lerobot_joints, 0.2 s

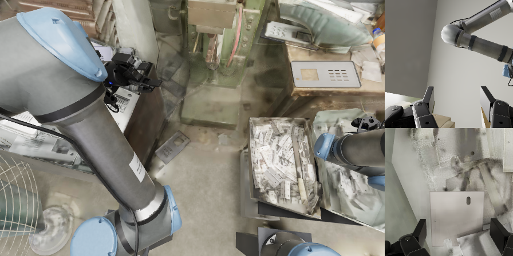R joints -109 -117 -135 -11 91 -10, 381 -512 -73, 12 -2 -99, -16 -99 0, 76. L joints -58 -122 -94 -172 54 -74, 415 169 317, -29 -88 38, -12 -36 -93, 57. Camera 72 -2 761, 41 10 -91, 11 -99 -6
{"right_j1.pos": -108.6, "right_j2.pos": -117.3, "right_j3.pos": -135.0, "right_j4.pos": -10.6, "right_j5.pos": 91.0, "right_j6.pos": -10.2, "right_grip.pos": 86, "left_j1.pos": -57.5, "left_j2.pos": -122.0, "left_j3.pos": -93.9, "left_j4.pos": -172.0, "left_j5.pos": 54.3, "left_j6.pos": -73.7, "left_grip.pos": 65}

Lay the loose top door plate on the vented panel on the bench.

{"right_j1.pos": -108.6, "right_j2.pos": -119.4, "right_j3.pos": -134.5, "right_j4.pos": -9.5, "right_j5.pos": 91.1, "right_j6.pos": -10.5, "right_grip.pos": 87, "left_j1.pos": -57.5, "left_j2.pos": -122.0, "left_j3.pos": -93.9, "left_j4.pos": -172.0, "left_j5.pos": 54.3, "left_j6.pos": -73.7, "left_grip.pos": 64}
